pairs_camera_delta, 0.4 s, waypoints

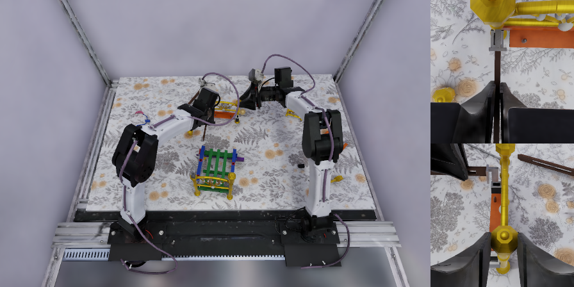R 102 -173 1035, -96 1 27, 13 -86 49, 25. L -34 -108 1057, 11 -25 96, 99 10 -9, 5. Camera 949, -2 -51 -86

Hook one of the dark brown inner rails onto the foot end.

R: position x=+1 y=+0 z=+2 rotation rx=-0.2 ry=+0.3 rz=+0.1 grip=-25 | L: position x=-2 y=+3 z=+6 rotation rx=+0.1 ry=-0.8 rz=+0.1 grip=-5
